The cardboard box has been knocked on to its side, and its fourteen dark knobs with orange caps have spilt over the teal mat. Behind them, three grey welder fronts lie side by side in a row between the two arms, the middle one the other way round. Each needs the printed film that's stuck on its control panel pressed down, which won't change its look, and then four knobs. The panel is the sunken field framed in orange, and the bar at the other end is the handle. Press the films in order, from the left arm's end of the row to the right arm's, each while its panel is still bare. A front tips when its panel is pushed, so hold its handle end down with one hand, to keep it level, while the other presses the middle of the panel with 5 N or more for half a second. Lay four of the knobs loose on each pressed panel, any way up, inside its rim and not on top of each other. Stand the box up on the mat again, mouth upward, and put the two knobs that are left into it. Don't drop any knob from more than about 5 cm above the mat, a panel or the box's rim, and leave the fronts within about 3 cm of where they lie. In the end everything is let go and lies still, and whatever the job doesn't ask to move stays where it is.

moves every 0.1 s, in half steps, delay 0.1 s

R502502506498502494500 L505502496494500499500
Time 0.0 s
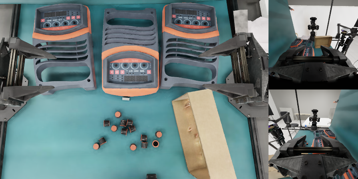C578 R543593279400502496496498600063 L457599279600503500500499400063

R501504512499506488500 L509502496487498499500
R503504520496510481500 L516504491479498498500
R503498525495512476500 L521506487472498496500
R502498530493516470500 L528506487466496495500
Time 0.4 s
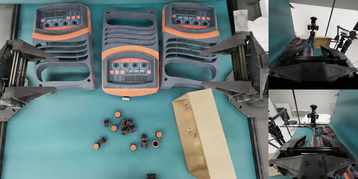C578 R543596282401514500500500600063 L459600277600502501501487401063

R503500535492516466500 L532508486464496494500
R506500538496516464500 L533508484462496496500
R506502538494516462500 L533502484461494494500
R506502538492514462500 L534498482460494492500
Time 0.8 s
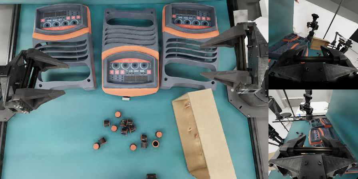C578 R545599290409540510512504599063 L465603274600502504504461408063

R506504538492512462500 L535494484459494491500
R504504539490512460500 L535492484459494491500
R504502536489512461500 L535494484461496491500
R504502536490512463500 L536494481461496491500
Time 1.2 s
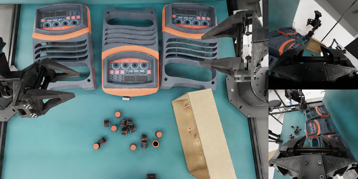C578 R546601296421560514521505598063 L470605272600501507506440420063

R504502536492512462500 L534494482461496491500
R504502536493512463500 L533494481461496491500
R504500536493512463500 L534494482463496490500
R503494525496510478500 L523490488477496492500
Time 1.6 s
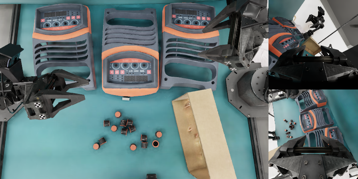C578 R548604303440579515530504595063 L476606269599500511507421439063

R503494520497508480500 L521490487481498494500
R500494520497508482500 L521490487480498493500
R501494522496508481500 L521490487480498493500
R499490516499506488500 L514488492486498495500
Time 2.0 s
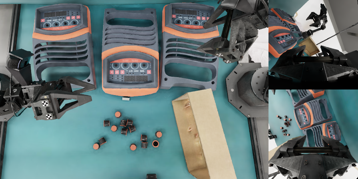C578 R549606306453587515535502594063 L479607268599500513507414450063

R501490514498504491500 L513486491488500494500
R499490516498504491500 L513488491487500492500
R500492517499506488500 L515488489485498493500
R499492513499504488500 L513486491488498494500
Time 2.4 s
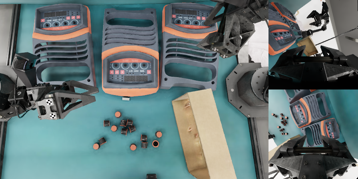C578 R549607309463591515538500592063 L481608267599501515507409459063

R498490511498504491500 L511486492489500495500
R499488508 L508486494494500495500
R498486507 L505486494
R497486502 L504486495
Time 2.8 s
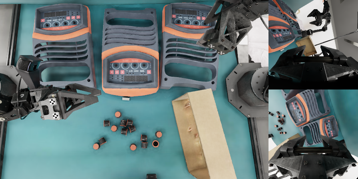C578 R550607310467593515539499592063 L482608266599501515507407463063

R496486501 L504482495
R496486501 L502484496
R496486501 L502482496
R496486501 L502482496
R496486501 L504484495
R496486501 L504484495
R496488501 L504482495
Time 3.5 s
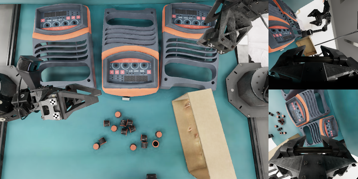C578 R549607310466593515540499592063 L482608266599501516507407463063

R498492501 L502484496
R500494500 L502484496
R500496500 L502484496
R500496500 L502484496
R500496500 L502484496
R500496500 L502486496
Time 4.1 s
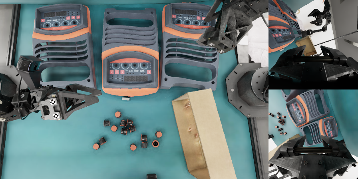C578 R549606311466593515540499592063 L482608266599500515506407463063

R500496500 L500488497
R500496500 L500490497
R500496500 L499492498
L499494498
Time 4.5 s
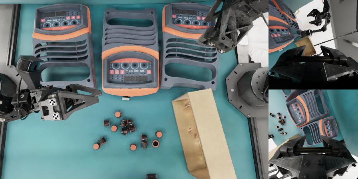C578 R549606311465593516540499592063 L482607266599500515505407463063

L499494498
L499494498
L500494500
L500494500
L500496500
L500494500
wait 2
L500494500
L515500489497500500500
L529506479494500499500
L547516466489500498500
L558520457484498499500
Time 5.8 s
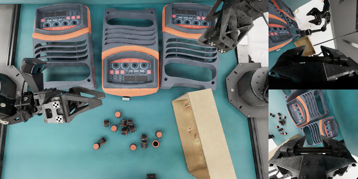C578 R549606311465592516540500592063 L487607263599499515504406466063

L545516467487498499500
L547514466486498498500
L556518464486498498500
L561520458484498499500
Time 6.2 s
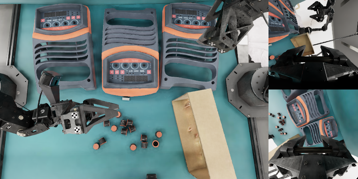C578 R549606311465592516540500592063 L498611255599500516504403475063

L563520454483498497493
L565518453482498496493
L563520454483498497500
L564518456482498499500
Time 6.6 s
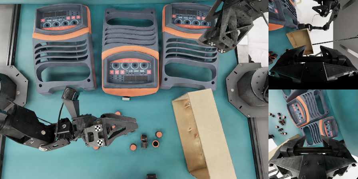C578 R549606311465592516540500592063 L508614248598500517503401484057

L564518456482498499500
L564516456480498497500
L569514462483498497495
L568512470486498498495
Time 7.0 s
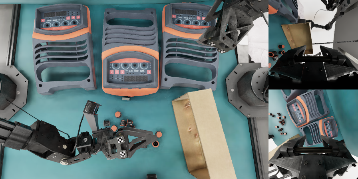C578 R549606311465592516540500592063 L520618240598501519502400494055

L562508479486498498500
L542502489489498498500
L536498501493498498500
L536496508
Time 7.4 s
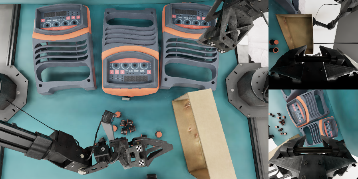C578 R549606311465592516540500592063 L528621235598502518502400499053

L535496511
L531492512
L525490511
L517490510
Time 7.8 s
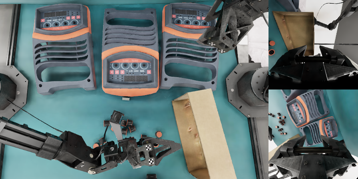C578 R549606311465592516540500592063 L533622236598502519502400501053

L515488511
L517490513
L519488513
L518490511
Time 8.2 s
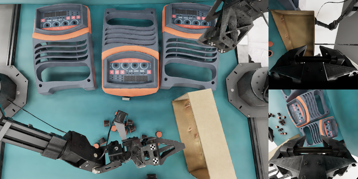C578 R549606311465592516540500592063 L535623236598502519502400501053

L513488511
L507484510
L503484508
L503484508
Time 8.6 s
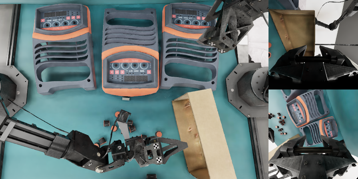C578 R549606311465592516540500592063 L537623236598502519502400501053

L503484508
L502484509
L502484509
L502484509
L502484509
L503484508
L502486509
L502486506
L501486504
L501486502
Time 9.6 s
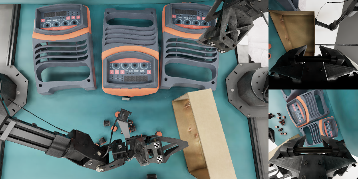C578 R549606311465592516540500592063 L537623237598502519502400500053

L500486503
L500486503
L500486503
L500486503
L500486503
L500486503
L500486503
L500488500
L500492500
L500496500
hold
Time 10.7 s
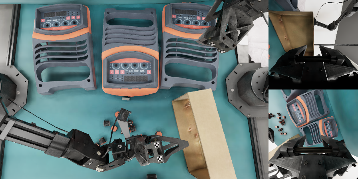C578 R549606311465592516540500592063 L537622237598501519501400500053

L521498505
L541498509
L554502513500500500493
L551518512502500503493
L534518505
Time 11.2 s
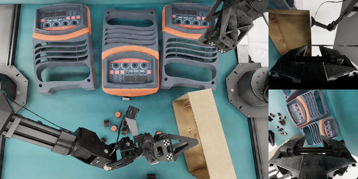C578 R549606311465592516540500592063 L545619240598500520500400500046

L530518503500500503493
L529518499500502503493
L528520502
L525520504
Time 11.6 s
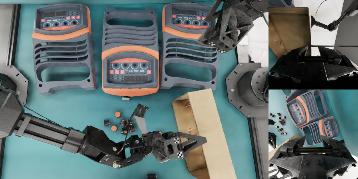C578 R549606311465592516540500592063 L549619240598500519500400501040

L522520503501500502495
L520518500500500503495
L520516503
L520518503
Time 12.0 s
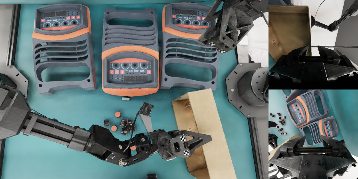C578 R549606311465592516540500592063 L552619241598500519500400501036

L516518501
L511520502
L506518498
L503520498
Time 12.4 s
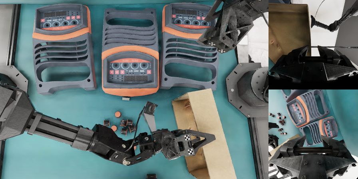C578 R549606311465592516540500592063 L554619241598500519500400501036

L503518498
L503518498
L503518498
L503518498
L503518498
L502514499
L502508499
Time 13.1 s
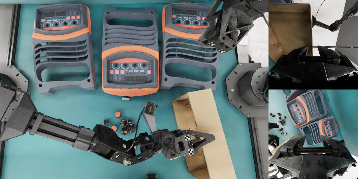C578 R549606311465592516540500592063 L554621241598501519501400501036

hold
hold
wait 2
R484504502 L500502500500500500464
R466506505 L500498500502500499464
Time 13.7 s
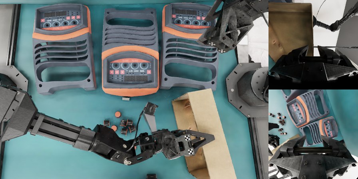C578 R549606311465592516540499592063 L554621241598501519501400501021

R443512510500498500500 L500490500501506502479
R425518510499496498500 L499484498501512504500
R443514507 L498484501500510503500
R443514507500496500500 L496474501498514504500
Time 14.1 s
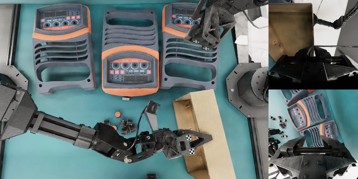C578 R539608313465593515539500592063 L555622241599504515504400500002

R433514510 L496462498496518505498
R424516508500496500500 L496458501498520507498
R422518508500494500500 L497452502498524507498
R420516509 L498454501496526508498
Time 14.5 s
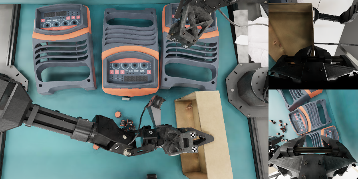C578 R527610315465593514537499593063 L555619240600509502509400500002

R420516509500494500500 L498458504497526510498
R420516509 L498458504497526512498
R418514510500494500500 L498456501497528512498
R430512506 L501456502497524510498
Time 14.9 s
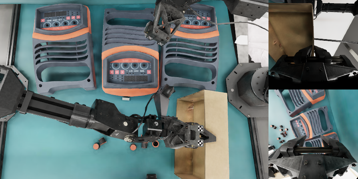C578 R513613318465593514535499594063 L555618240597520485520402503002

R436510504 L509440506503514518498
R438510503500494500500 L515430507507506527498
R447508502 L518426507510492530498
R460504500 L514434505511480529498
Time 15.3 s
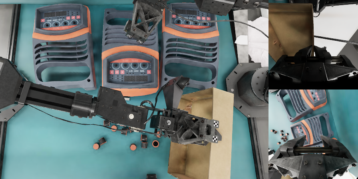C578 R502615320465593513533499594063 L558610241592536482536407500002

R478498497 L512454506517476530498
R491496494 L506466498521478532498
R497494492 L490468497516488535498
R498494491 L483468500508494534498
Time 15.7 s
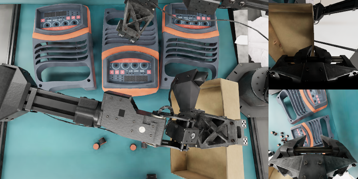C578 R499616321465593513533499594063 L560603244582557500557418496002

R498496491 L481476501502498526498
R498494491 L457486509498498524498
R500494493 L432492515497498527498
R500494493 L418478523499496526498
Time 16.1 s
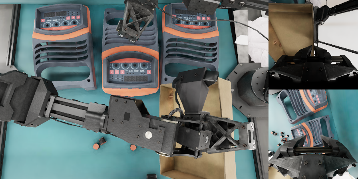C578 R499616321465593513533499594063 L554605245572570501570428495002

R500494493 L411466528498496524498
R500494493 L411472528498494524498
R500494493 L411480528496494525498
R500494493 L433482520496496518498
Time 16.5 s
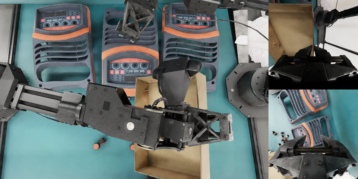C578 R499616320465593513532499595063 L540603249560580503580440496002

R500494497 L432486515496496518498
R500494497 L422494515497496522499
R500494500 L410496516497496527498
R500494500 L436492514499496518498
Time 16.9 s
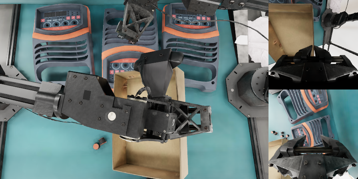C578 R499616320465593512532499595063 L528603252548588503588452498002

R500494500 L435496510499496518498
R500494500 L424506504498496521499
R500494500 L412510502499494526499
L412516495498496521498
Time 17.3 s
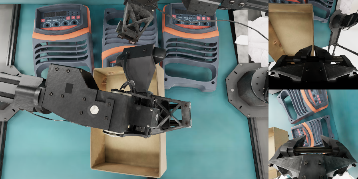C578 R499616320465593512532499595063 L517605254536593504593464500002

L413522489497496517498
L413526482497498512498
L435520483497498510499
L439524478497500510498
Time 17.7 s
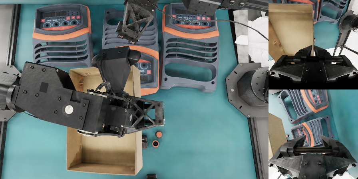C578 R499616320465593512532499595063 L504609253528596504596472501002

L433534477497498510498
L424542471498498511498
L441530474499500508498
L442532475497500510498
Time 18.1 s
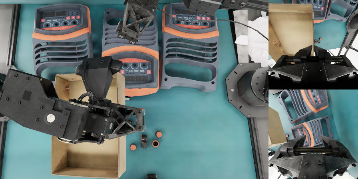C578 R499615320465593512532499595063 L494615250523597504597477501002

L436540473498498511498
L428548469497498512498
L443536473497498510498
L442538475498498511498
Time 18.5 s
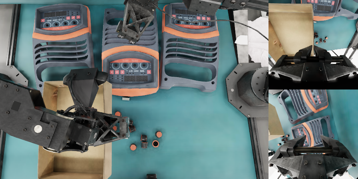C578 R499615320465593512532499595063 L485621246518598503598482501002

L437542474498498511498
L425550468499498513498
L441538474500498510498
L441538474498500511498
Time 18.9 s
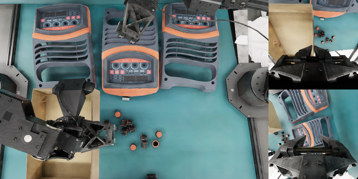C578 R499615320465593512532499595063 L475627242513599503599487501002

L435546476499498513498
L426552473499498516498
L443538477498498511498
L450542482500498510498
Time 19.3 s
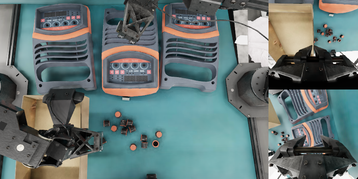C578 R499615320465593512532499595063 L466633238508600502600492501002

L449546485501496512498
L451548484499496513498
L459548488500498510498
L470546492500498507498
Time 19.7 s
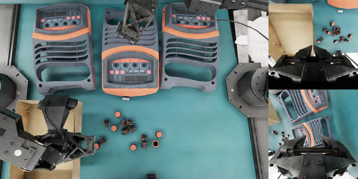C578 R499615320465593512532499595063 L461639236505600501600495501002

L475544496502498506498
L476542498502498506498
L479536498503496508498
L480534500503496508498
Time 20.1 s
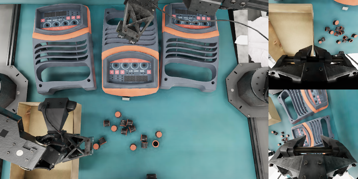C578 R499615320465593512532499595063 L460643235506600500600494502002

L482536499503498508498
L483536500503498508498
L483538500503498508498
L483530500502498506498
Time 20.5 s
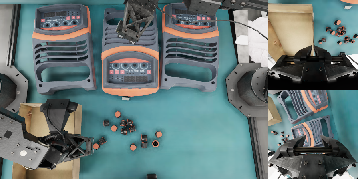C578 R499615320465593512532499595063 L460646235505600500600495502002

L481524501503498508498
L481522501503498508498
L481520501503498508498
L481520501503498508498
